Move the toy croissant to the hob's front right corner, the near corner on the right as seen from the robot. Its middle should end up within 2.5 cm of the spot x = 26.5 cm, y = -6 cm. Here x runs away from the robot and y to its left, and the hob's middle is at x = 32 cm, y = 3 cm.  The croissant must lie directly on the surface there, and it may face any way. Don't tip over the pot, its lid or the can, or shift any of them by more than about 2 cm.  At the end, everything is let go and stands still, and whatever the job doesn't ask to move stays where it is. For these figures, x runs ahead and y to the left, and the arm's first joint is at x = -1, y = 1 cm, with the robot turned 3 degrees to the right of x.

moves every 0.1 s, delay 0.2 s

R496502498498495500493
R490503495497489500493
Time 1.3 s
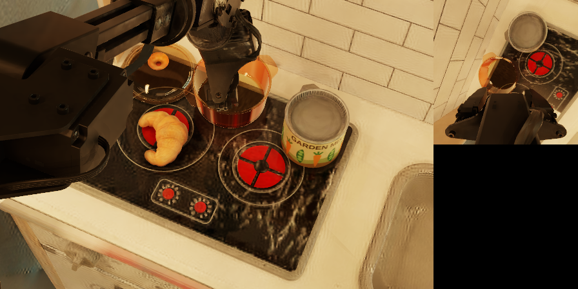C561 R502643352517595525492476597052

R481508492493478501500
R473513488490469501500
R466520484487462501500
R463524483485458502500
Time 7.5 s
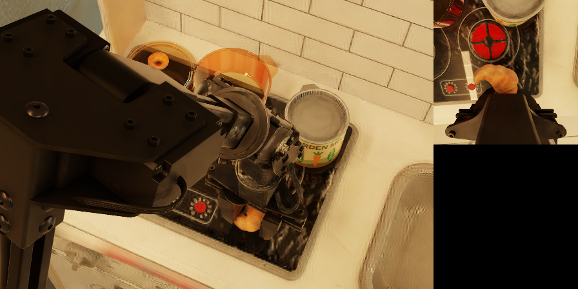C561 R508662320502600502412501547028

R502513498
R501510500
R501506501
R500504501
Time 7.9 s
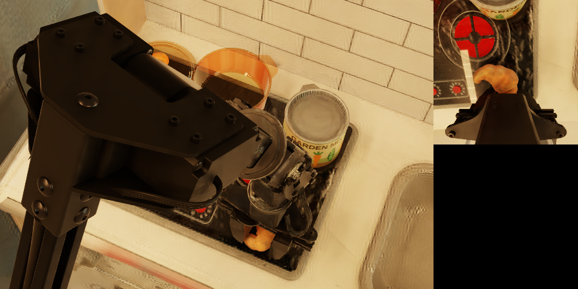C561 R510667317502600501412501547028

R501503502
R501503502
R501503502
R500503501
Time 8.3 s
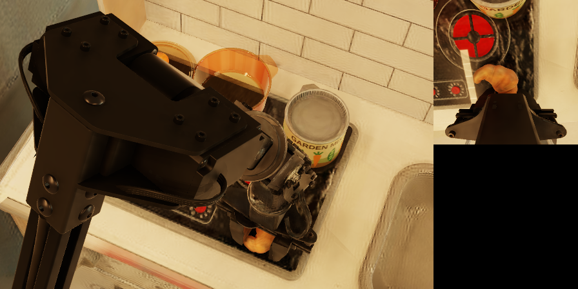C561 R510668317502600501412501547028

hold
hold
R499500500500500500516
R499500499500500500516
R500499500500500500513
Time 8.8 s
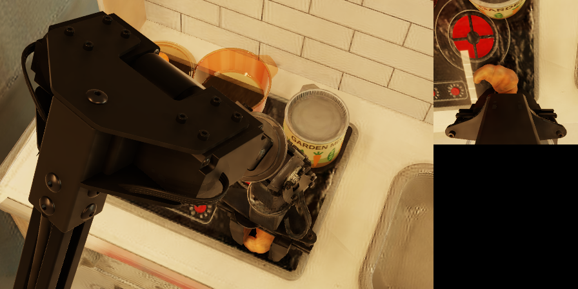C561 R510668317502600501412501548029

R501496501
R500486501
R500477500
R500464500501500499509
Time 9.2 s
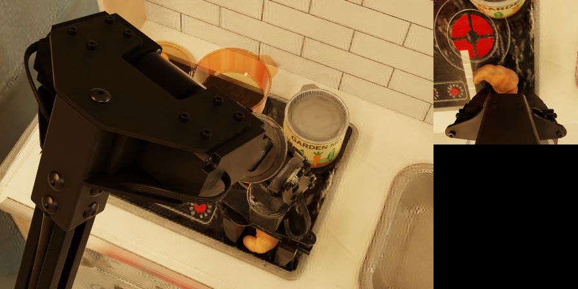C561 R510669317501600501412501548042

R502452501502500498509
R502454501501500499505
R501462500
R502478501
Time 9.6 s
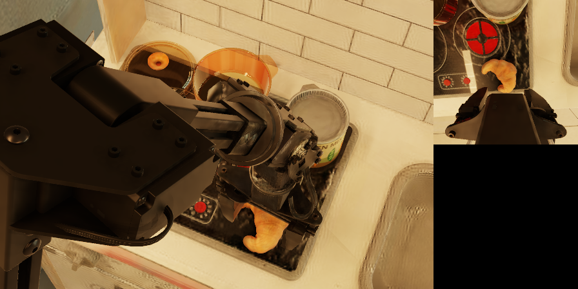C561 R509656317500600502412500547050

R503489501
R503494500
R502495499
R502495500
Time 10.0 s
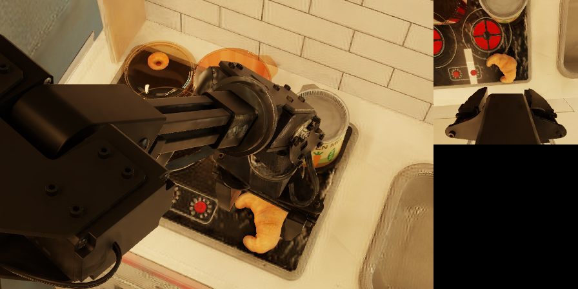C561 R509650317499600501412499547050

R502495500
R502496500
R502497500
R501498500
hold
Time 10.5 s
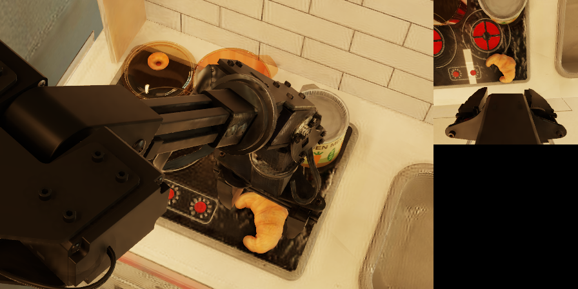C561 R509649317500600501412500547050

hold
hold
hold
hold
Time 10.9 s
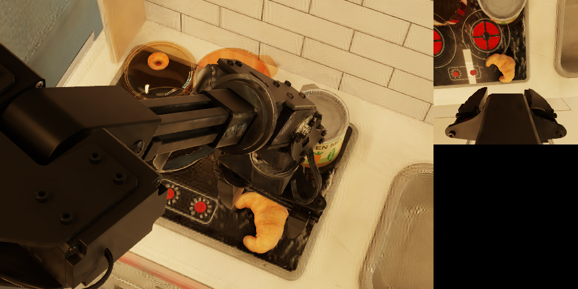C561 R509649317501600501412500547050

hold
hold
hold
hold
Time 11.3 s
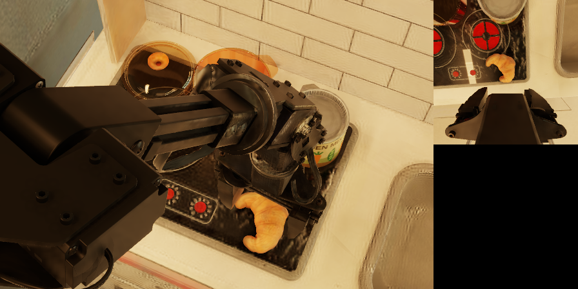C561 R509649317501600501412500547050

hold
hold
hold
hold
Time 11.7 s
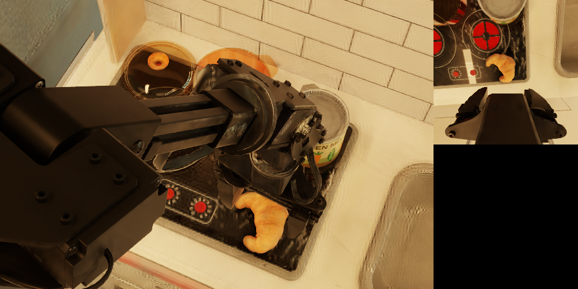C561 R509649317501600501412500547050

done
